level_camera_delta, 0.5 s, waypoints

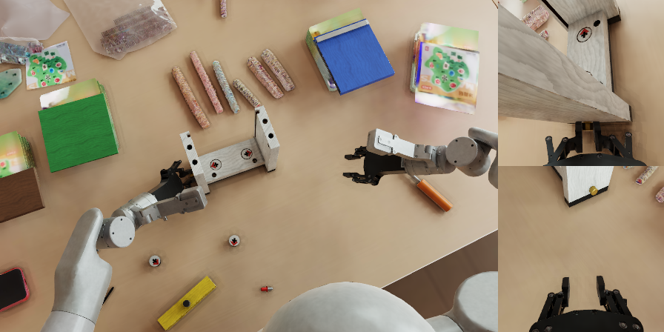R 233 1068 316, -74 66 13, 14 -4 99, 34. L -139 1092 296, 50 61 61, 36 49 -79, 14. Camera 1126, 0 96 28, 100 0 0

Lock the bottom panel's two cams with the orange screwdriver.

R645506434499545505501 L500500500500500500495
